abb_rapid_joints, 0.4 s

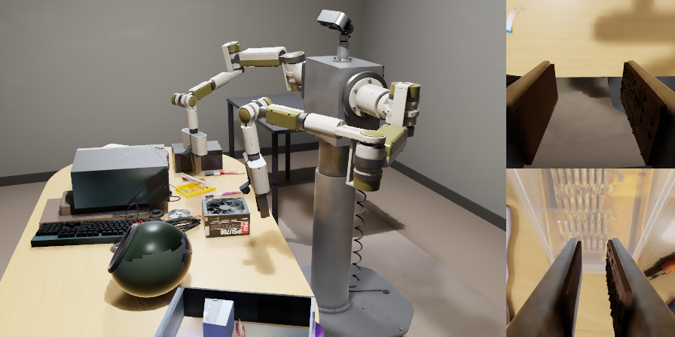R joints -13 30 -93 84 82 17, 432 -437 97, -5 -1 -100, 28 -96 0, 14. L joints -2 47 -104 -99 98 -51, 417 317 224, -16 4 -99, -17 -98 -1, 40. Camera 944 1677 888, -32 -88 -34, -94 34 0
T_ROB_R: MoveAbsJ [-13.4,30.1,-93.0,83.6,81.5,17.3], vmax, fine, tool0;
T_ROB_R: g_MoveTo 14.2;
T_ROB_L: MoveAbsJ [-2.4,46.5,-104.1,-99.3,97.7,-51.3], vmax, fine, tool0;
T_ROB_L: g_MoveTo 39.7;

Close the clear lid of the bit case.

T_ROB_R: MoveAbsJ [-19.1,34.0,-87.5,80.1,74.1,16.4], vmax, fine, tool0;
T_ROB_R: g_MoveTo 14.6;
T_ROB_L: MoveAbsJ [-2.4,46.6,-104.3,-99.3,97.7,-51.9], vmax, fine, tool0;
T_ROB_L: g_MoveTo 39.4;
